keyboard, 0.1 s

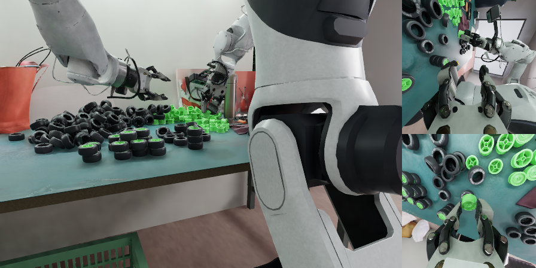R 24 145 998, -33 94 10, 79 22 57, 32. L -114 53 857, 72 30 63, 22 -95 20, 46. Camera 248, 0 23 97, 100 0 0

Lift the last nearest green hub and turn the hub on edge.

R> d2 r6 s3 i2 q4 j5 x14 L> x1
